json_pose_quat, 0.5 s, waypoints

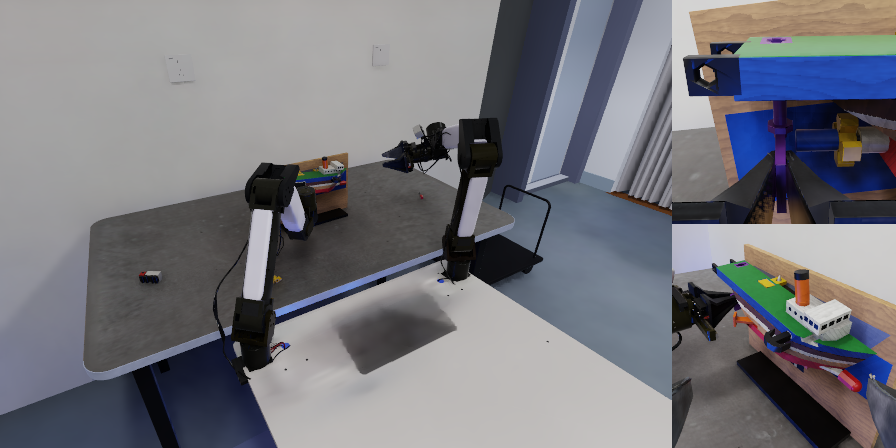R 344 -283 248, 56 80 -22, 82 -58 0, 87. L 469 34 143, 100 3 -1, 3 -99 -10, 5. Camera -577 430 666, 75 -43 -49, -50 -87 0
{"right": {"position": [0.344, -0.283, 0.248], "rotation": [0.287, -0.695, -0.359, -0.553], "gripper": 0.087}, "left": {"position": [0.469, 0.034, 0.143], "rotation": [0.045, -0.709, 0.027, -0.703], "gripper": 0.005}}

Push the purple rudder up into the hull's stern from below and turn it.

{"right": {"gripper": 0.088}, "left": {"position": [0.469, 0.036, 0.147], "rotation": [0.049, -0.702, 0.025, -0.710], "gripper": 0.000}}
